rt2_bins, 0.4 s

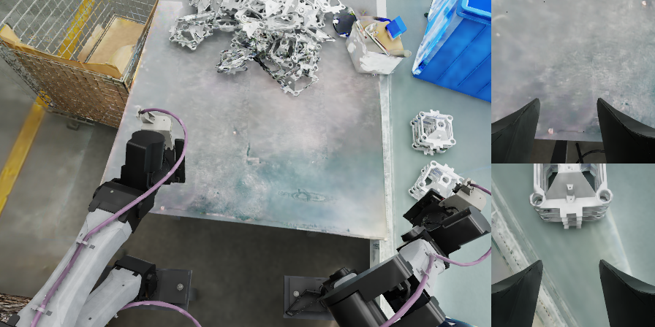R 208 -473 73, 66 -48 -57, -60 -80 -1, 58. L 278 185 154, 75 -1 -66, -1 -100 0, 58. Camera -24 -14 875, 39 2 -92, 5 -100 1

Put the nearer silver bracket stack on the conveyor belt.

0 128 128 127 129 128 128 85 128 128 128 128 128 128 84
